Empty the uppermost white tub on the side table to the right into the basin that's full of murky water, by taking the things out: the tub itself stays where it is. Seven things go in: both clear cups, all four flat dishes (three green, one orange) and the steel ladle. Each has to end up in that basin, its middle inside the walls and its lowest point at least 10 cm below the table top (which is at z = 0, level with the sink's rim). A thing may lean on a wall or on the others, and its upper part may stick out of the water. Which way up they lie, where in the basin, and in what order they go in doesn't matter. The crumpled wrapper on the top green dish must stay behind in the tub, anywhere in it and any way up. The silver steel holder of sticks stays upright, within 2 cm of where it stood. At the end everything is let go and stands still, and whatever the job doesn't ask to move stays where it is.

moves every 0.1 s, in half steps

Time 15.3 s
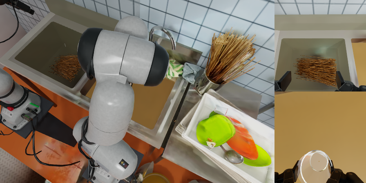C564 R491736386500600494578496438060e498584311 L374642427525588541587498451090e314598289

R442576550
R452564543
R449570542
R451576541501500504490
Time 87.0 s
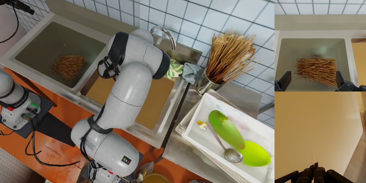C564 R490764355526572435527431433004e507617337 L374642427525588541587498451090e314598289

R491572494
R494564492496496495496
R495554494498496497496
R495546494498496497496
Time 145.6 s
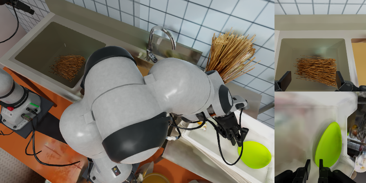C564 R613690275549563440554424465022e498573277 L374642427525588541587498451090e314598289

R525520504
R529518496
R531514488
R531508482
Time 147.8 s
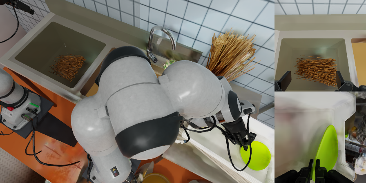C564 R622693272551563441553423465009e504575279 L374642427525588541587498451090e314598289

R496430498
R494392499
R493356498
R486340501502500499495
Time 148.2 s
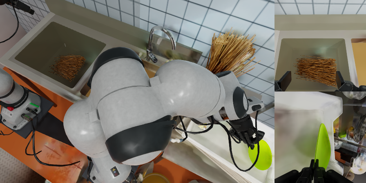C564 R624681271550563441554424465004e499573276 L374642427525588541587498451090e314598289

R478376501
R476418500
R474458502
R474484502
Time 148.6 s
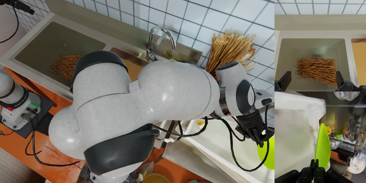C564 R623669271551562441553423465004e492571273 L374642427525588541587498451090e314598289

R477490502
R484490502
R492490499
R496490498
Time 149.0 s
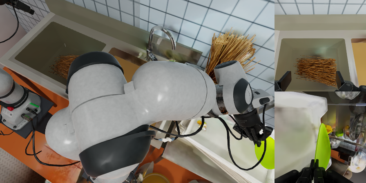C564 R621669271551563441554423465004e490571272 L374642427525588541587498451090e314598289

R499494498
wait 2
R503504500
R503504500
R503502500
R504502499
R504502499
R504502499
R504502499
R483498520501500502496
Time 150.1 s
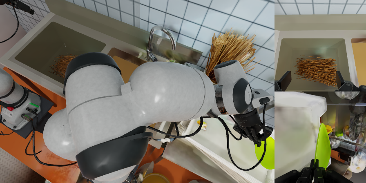C564 R621668271551563441554423465004e489571271 L374642427525588541587498451090e314598289

R462494543501498502496
R442488562501496502496
R444484558
R434478558503496500496
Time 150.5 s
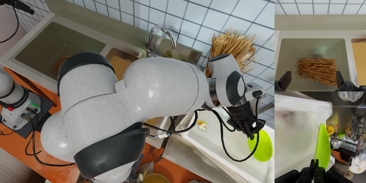C564 R615668279550564442556425465004e487570271 L374642427525588541587498451090e314598289

R428476557504496499496
R423476561504496499496
R435480550
R434480553502496499496
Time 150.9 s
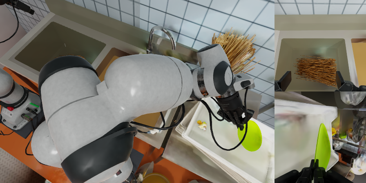C564 R608666287551565444557426465004e482570269 L374642427525588541587498451090e314598289

R431480555503496498496
R426480564
R437480553
R436480552502496496496
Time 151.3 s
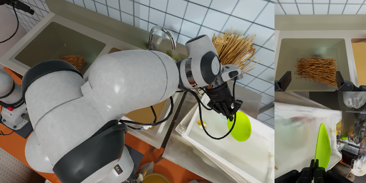C564 R598664296551566445559427466004e476570268 L374642427525588541587498451090e314598289

R434480553505498496496
R428480560505498496496
R439480549504498495496
R437480553504498495496
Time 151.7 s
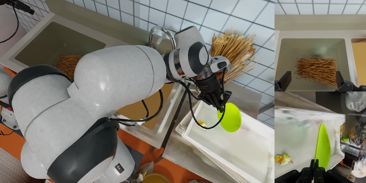C564 R590663304552567447560427467004e473570267 L374642427525588541587498451090e314598289

R436482554505498494496
R429482562506498495496
R442482550505500494496
R441484551504500495496
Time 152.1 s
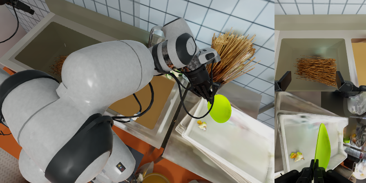C564 R580661313553568449561428467004e470570266 L374642427525588541587498451090e314598289

R437488553505500496496
R432490562506498495496
R444490553505498494496
R443492554505498494496
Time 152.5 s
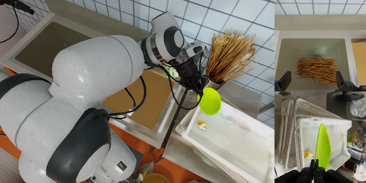C564 R571661322554569451562429467004e469570266 L374642427525588541587498451090e314598289

R441496555506500495496
R434500563506498495496
R447496553505500494496
R447502556504500495496
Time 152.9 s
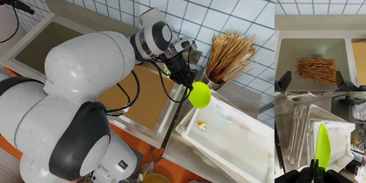C564 R563663329555570453563429468004e468570266 L374642427525588541587498451090e314598289

R446510559505500496496
R442518567505498496496
R455518560
R455530560503500498496
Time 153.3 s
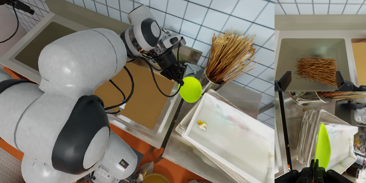C564 R554665336557570457563429468004e467570267 L374642427525588541587498451090e314598289

R453540564
R447548570504502499496
R459542562
R460548564504500499496
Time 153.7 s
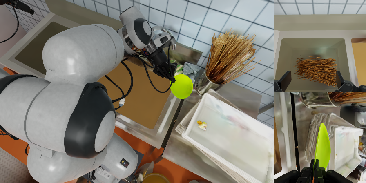C564 R547670343557571458564430469004e469570271 L374642427525588541587498451090e314598289

R460556564
R455564567506500498496
R463558562
R463564562506500498496
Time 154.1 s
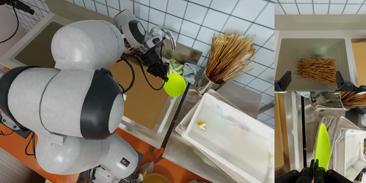C564 R541677348558571459564430469004e472570276 L374642427525588541587498451090e314598289

R466570562507498500496
R464578563507498500496
R473566554506498498496
R476570555505498496496
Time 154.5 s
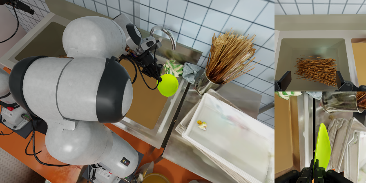C564 R534688354556573461566432469004e476571283 L374642427525588541587498451090e314598289

R477576556505496494496
R476586559505494494496
R480574554506496495496
R482578553505496496496
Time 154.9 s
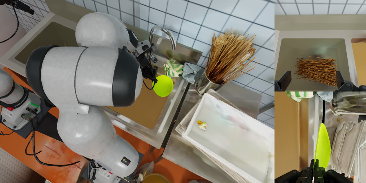C564 R530698358557573462566432469004e481573291 L374642427525588541587498451090e314598289

R483580555506496495496
R480590557506494495496
R482578550506496495496
R479584550506496495496
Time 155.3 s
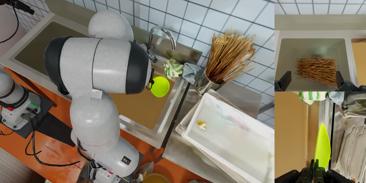C564 R527707362558573464567432470004e485575299 L374642427525588541587498451090e314598289

R481588551506496495496
R479596553508494497496
R483582545508496497496
R485588543508496497496
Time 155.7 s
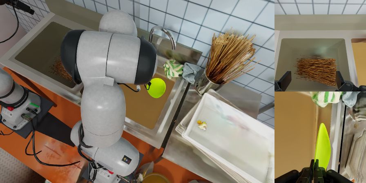C564 R524718365558573465567432470004e490580307 L374642427525588541587498451090e314598289

R487590544506496495496
R484600546506494495496
R486586542508496497496
R487594539508496497496
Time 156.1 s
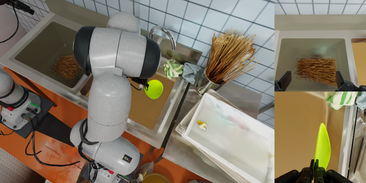C564 R521730369559574467568432471004e494587317 L374642427525588541587498451090e314598289

R489596540508496497496
R488604541508494497496
R489590535508496497496
R489594535508496497496
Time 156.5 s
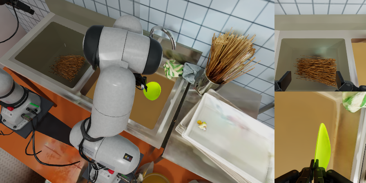C564 R520742371560574469569433472004e496594325 L374642427525588541587498451090e314598289

R490600534508494497496
R490608537509494496496
R491592531508496497496
R490596530508496497496
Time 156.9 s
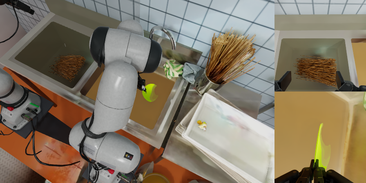C564 R518753374560574471569433473004e497603332 L374642427525588541587498451090e314598289

R491600531508496497496
R491608531508496497496
R493594528506496495496
R490600527506498495496
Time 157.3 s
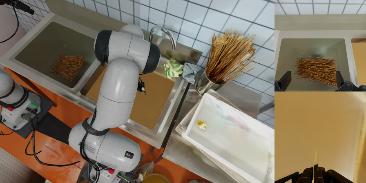C564 R517765376561574472569433473004e498612338 L374642427525588541587498451090e314598289

R490602527506498495496
R490602530508498497496
R492596526508498497496
R494586522506498498496
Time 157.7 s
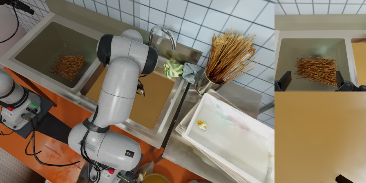C564 R516775378561574472569433473004e497621343 L374642427525588541587498451090e314598289

R497574517506498498496
R499558516508498497496
R499546516508498497526
R495540514506498495526
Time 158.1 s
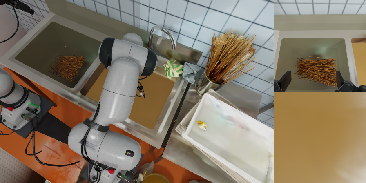C564 R516783378560574471569433473010e497628345 L374642427525588541587498451090e314598289

R493538515506496495526
R492540513506496495513
R493540510506496495500
R494542509506498495500
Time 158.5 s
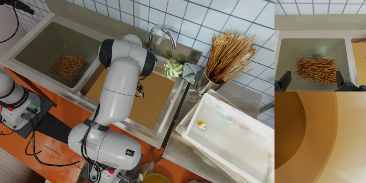C564 R515785379561574472569433473030e496630346 L374642427525588541587498451090e314598289

R494542509508498497500
R496538508508498497500
R496532508508498497500
R496526508508498497500
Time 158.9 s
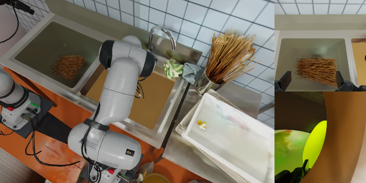C564 R515788379561574471569433473030e496632347 L374642427525588541587498451090e314598289

R496524508508496497500
R496522508508496497500
R498522507506496498500
R497520502
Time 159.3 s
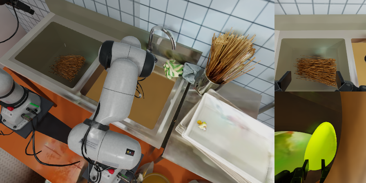C564 R515789380562574474569433472030e495633347 L374642427525588541587498451090e314598289

R498514501
R500508503
hold
R501496502
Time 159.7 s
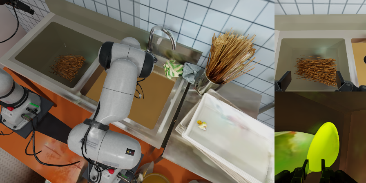C564 R515791380562574475569433472030e495635347 L374642427525588541587498451090e314598289

R501496502
R500496500
R500496497
R500496497
R500496497
R500496497
R500496497
R500496497
R478458506
R456420515
R450376509503500508512
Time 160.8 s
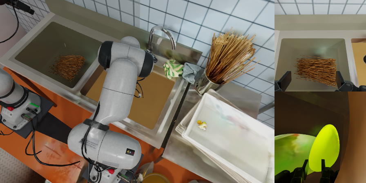C564 R512788383561575476570434471030e495632346 L374642427525588541587498451090e314598289

R455340493503502515512
R471320474504502519523
R488360464500502517512
R495364456503502520511
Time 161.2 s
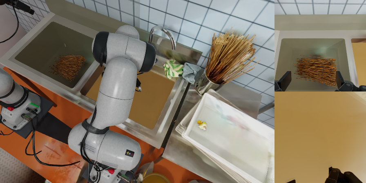C564 R507767385557580480573440468054e495613339 L374642427525588541587498451090e314598289

R492368451503502525512
R486358453504502529512
R485340456506500528534
R488328459507500527524
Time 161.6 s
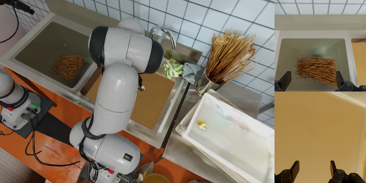C564 R506749382545587482580451466074e497596326 L374642427525588541587498451090e314598289

R488326459507500527522
R488326459509498526509
R494374465507498517500
R499422471506498508500
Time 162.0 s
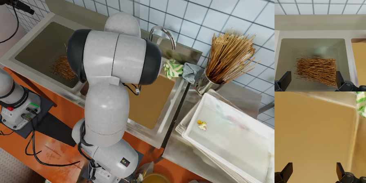C564 R505727379535593486585462464089e492581308 L374642427525588541587498451090e314598289

R497466475
R490492483
R489500491498500507500
R490498497498500507500
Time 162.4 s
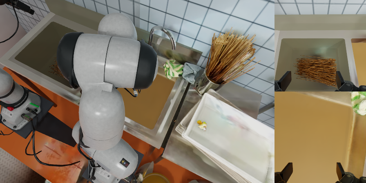C564 R505725376535593487586463464089e490578303 L374642427525588541587498451090e314598289

R496496501
R497494502
R500494503
R500494503
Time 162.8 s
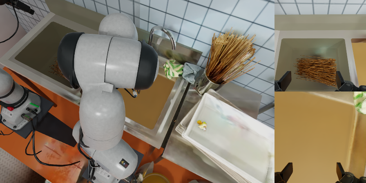C564 R504725376533593486586464465089e490578303 L374642427525588541587498451090e314598289

R502494503
R502494503
R502496503
R501496502
hold
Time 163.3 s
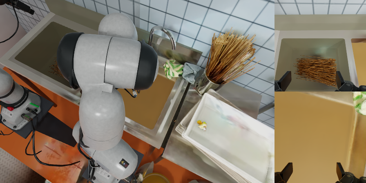C564 R504725377533593487586464465089e490578303 L374642427525588541587498451090e314598289

hold
hold
hold
hold
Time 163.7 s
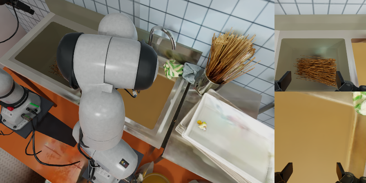C564 R504725377533593487586464465089e490578303 L374642427525588541587498451090e314598289

hold
hold
hold
hold
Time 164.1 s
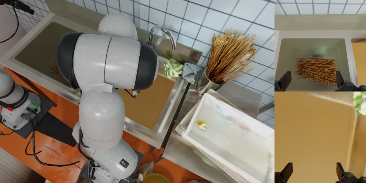C564 R504725377533593487586464465089e490578303 L374642427525588541587498451090e314598289

hold
hold
hold
hold
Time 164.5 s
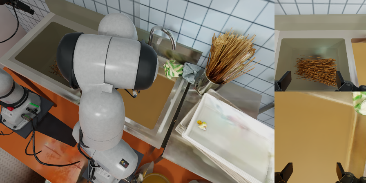C564 R504725377533593487586464465089e490578303 L374642427525588541587498451090e314598289

done
